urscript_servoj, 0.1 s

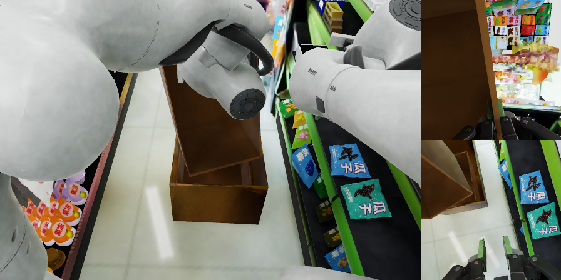R joints -12 -39 4 -157 9 144 -7, 436 -277 804, 44 -2 -90, -9 -100 -2, 29. L joints -24 3 -6 -124 119 136 130, 656 -25 864, 98 15 -16, 14 15 98, 8. Camera -127 3 1286, 70 -2 -71, 0 -100 3
servoj([-0.2071, -0.6777, 0.0730, -2.7403, 0.1534, 2.5160, -0.1308]) # right
rq_move(172) # right
servoj([-0.4135, 0.0462, -0.0971, -2.1692, 2.0702, 2.3712, 2.2654]) # left
rq_move(233) # left

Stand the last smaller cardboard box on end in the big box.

rq_move(171) # right
servoj([-0.4166, 0.0740, -0.0985, -2.2084, 2.3177, 2.3376, 2.1389]) # left
rq_move(255) # left
